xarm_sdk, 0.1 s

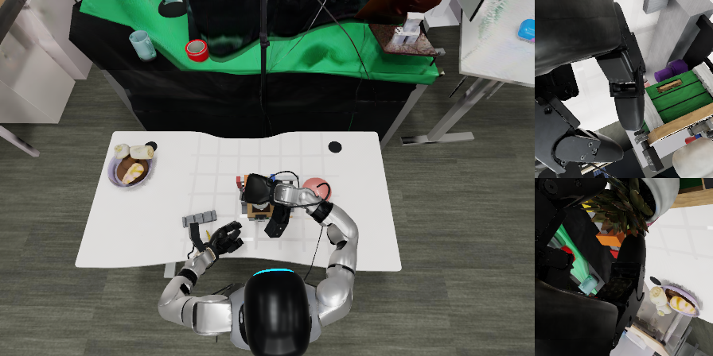R 330 17 239, 32 -6 -94, 7 100 -4, 42, tips -9 62 129, -2 115 127, -44 50 62. L 258 94 140, 14 -79 59, -83 23 50, 16, tips -14 -76 124, -12 -101 124, -52 -47 58. Camera 1 3 1077, 42 -2 -91, -8 -100 -2
right.set_servo_cartesian([330.3, 16.5, 238.7, -177.6, 19.0, 177.1])
right.set_gripper_position(345)
right.move_thumb(-8.8, 61.9, 128.8)
right.move_index(-1.8, 114.6, 127.1)
right.move_middle(-43.8, 50.5, 62.1)
left.set_servo_cartesian([257.6, 94.0, 139.7, 40.1, -39.0, 46.7])
left.set_gripper_position(135)
left.move_thumb(-14.0, -75.7, 124.5)
left.move_index(-12.2, -100.8, 123.5)
left.move_middle(-51.6, -47.5, 58.4)

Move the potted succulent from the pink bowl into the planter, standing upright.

right.set_servo_cartesian([330.8, 15.7, 229.9, -177.7, 18.7, 176.8])
right.set_gripper_position(194)
right.move_thumb(-8.9, 61.3, 128.8)
right.move_index(-1.9, 115.2, 127.1)
left.set_servo_cartesian([257.6, 94.0, 139.8, 40.1, -39.0, 46.7])
left.set_gripper_position(180)
left.move_index(-12.0, -100.0, 123.3)
